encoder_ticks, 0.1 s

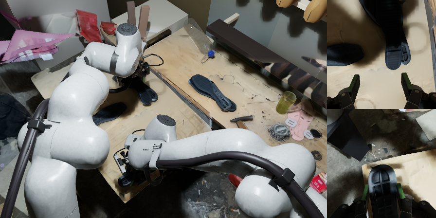R joints 20 32 32 -119 29 144 -102, 311 211 65, -38 39 -84, 78 62 -7, 47. L joints 5 34 -13 -89 12 124 -42, 707 245 158, 5 3 -100, 53 -85 0, 72. Camera -4 43 1206, 49 5 -87, 10 -99 0
2271,2407,2407,699,2383,3689,883,47,2110,2433,1896,1033,2180,3461,1570,72

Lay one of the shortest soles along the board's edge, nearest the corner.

2279,2454,2407,714,2375,3724,861,7,2071,2523,1904,1132,2195,3427,1544,72
